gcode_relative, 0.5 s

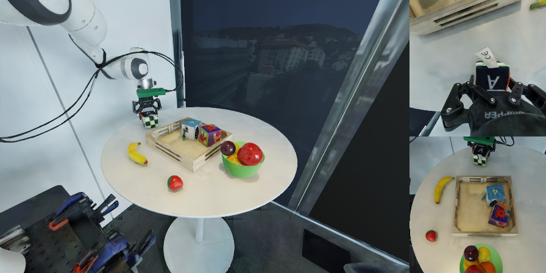R 653 307 45, -1 -1 -100, -93 36 1, 88. Camera 155 -410 397, 72 48 -49, 57 -82 3

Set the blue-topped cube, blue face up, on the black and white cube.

G91 G1 X3.4 Y-46.7 Z70.5 A-0.1 B0.5 C3.0 S88.2
